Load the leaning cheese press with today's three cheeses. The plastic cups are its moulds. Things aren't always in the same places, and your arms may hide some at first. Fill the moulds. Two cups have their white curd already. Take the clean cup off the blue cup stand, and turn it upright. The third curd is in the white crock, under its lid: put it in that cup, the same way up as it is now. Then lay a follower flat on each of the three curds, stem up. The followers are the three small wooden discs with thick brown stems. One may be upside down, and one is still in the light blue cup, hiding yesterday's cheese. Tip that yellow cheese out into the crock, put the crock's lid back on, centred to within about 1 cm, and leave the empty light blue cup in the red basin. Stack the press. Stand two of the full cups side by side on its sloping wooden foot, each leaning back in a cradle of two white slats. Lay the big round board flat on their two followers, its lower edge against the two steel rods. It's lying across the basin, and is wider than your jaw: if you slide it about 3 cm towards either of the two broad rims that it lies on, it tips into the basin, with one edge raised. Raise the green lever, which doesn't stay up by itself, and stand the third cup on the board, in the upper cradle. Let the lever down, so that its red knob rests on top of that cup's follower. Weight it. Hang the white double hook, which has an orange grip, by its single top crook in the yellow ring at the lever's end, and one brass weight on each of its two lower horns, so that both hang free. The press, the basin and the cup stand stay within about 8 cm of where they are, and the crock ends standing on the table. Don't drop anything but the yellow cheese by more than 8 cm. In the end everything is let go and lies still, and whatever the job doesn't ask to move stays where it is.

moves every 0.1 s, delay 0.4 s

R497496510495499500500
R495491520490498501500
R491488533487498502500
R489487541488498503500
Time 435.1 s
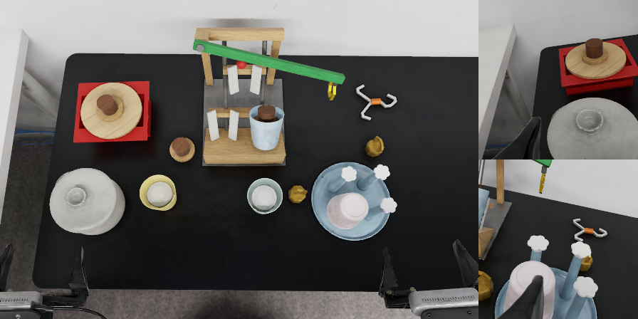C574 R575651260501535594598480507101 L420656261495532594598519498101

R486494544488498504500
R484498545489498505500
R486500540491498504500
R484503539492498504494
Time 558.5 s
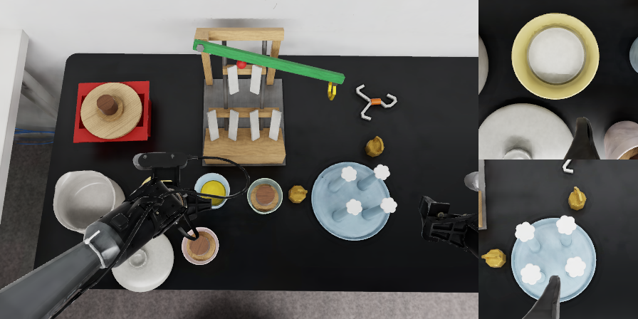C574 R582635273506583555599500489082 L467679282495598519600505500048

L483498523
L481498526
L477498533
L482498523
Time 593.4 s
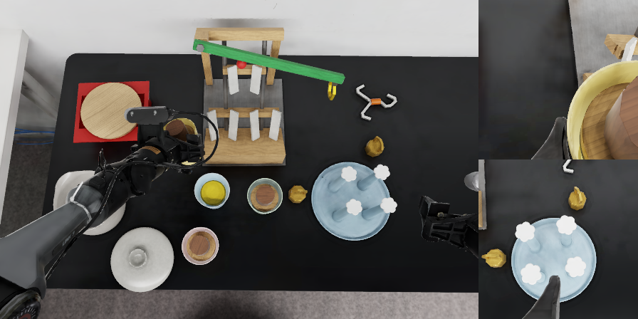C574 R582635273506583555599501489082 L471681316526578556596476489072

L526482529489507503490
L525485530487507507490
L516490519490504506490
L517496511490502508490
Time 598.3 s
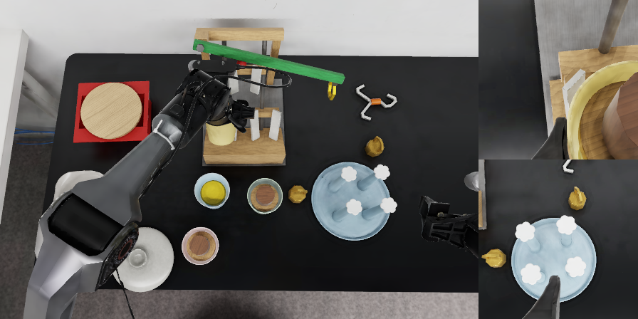C574 R582635273506583555599501489082 L490684328508597524599495488072

L501497501
L501498500
hold
hold
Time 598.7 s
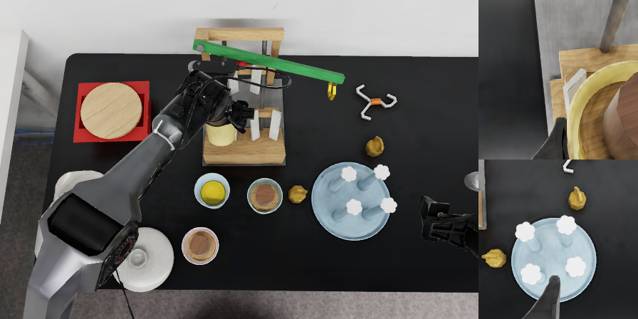C574 R582635273506583555599501489082 L490684328508597525599495488072

hold
L501506501
L502513501
L502513501
L501516500
L500519499
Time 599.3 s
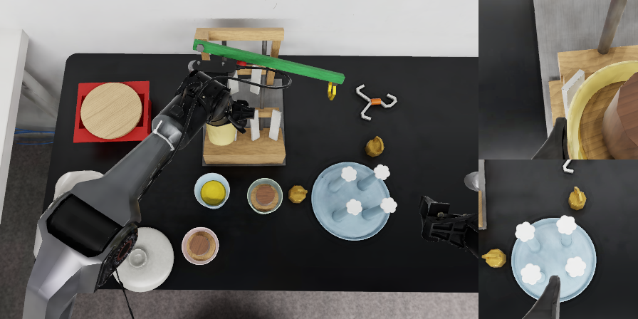C574 R582635273506583555599501489082 L490684328508596525599495488072

L500519499
L500518499
L500517499
L499516499
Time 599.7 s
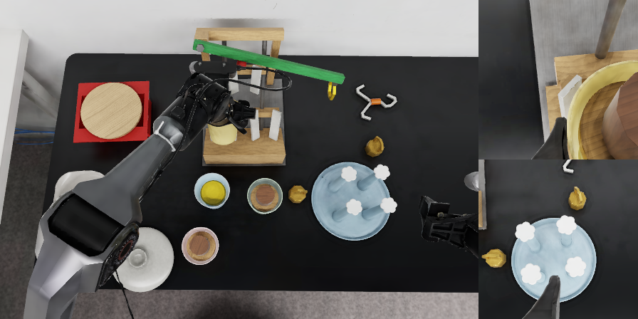C574 R582635273506583555599501489082 L491685329509596527599494488072

L499517499
L499515499
L499513499
L499510498
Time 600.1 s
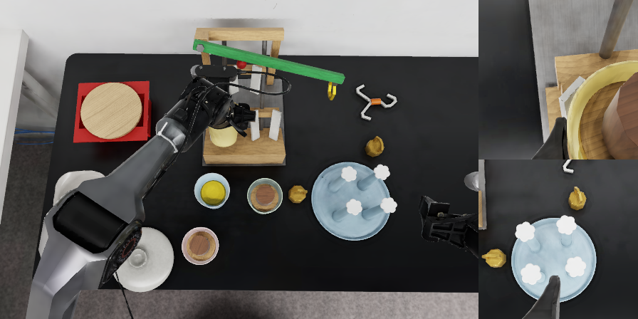C574 R582635273506583555599501489082 L491689329509596527599494488072

L499508499
L499508499
L499507499
L499507499
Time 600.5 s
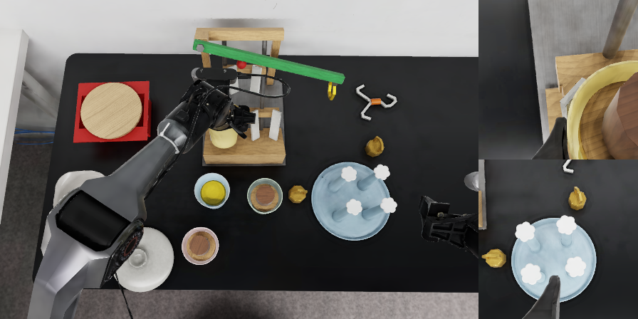C574 R582635273506583555599501489082 L491691329509596527599494488072

L499507499
L499507499
L499507499
L499506499
L500504499
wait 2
R487509501502496502500 L500501500499500499515
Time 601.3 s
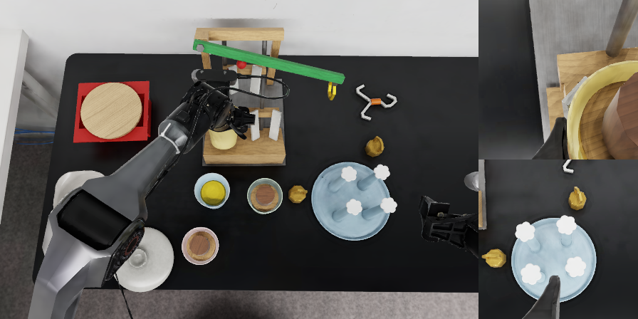C574 R582635273506583555599501489082 L491692329509596526599494488072

R475517502503492505500 L500501500499500499515
R467523503504490506500 L500500500500500499511
R465524504505490507500
R465524504506490506500
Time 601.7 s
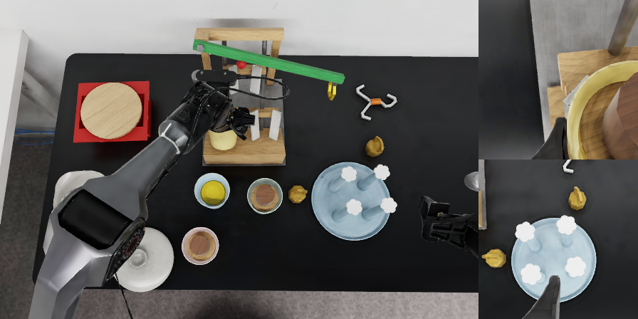C574 R582635273506583555599501489082 L491693329508596526599495488072

R465524503506490507500 L498502498
R464525502505489506506 L497493496
R464525501505489506506 L496483493
R464525501504489505500 L495475492
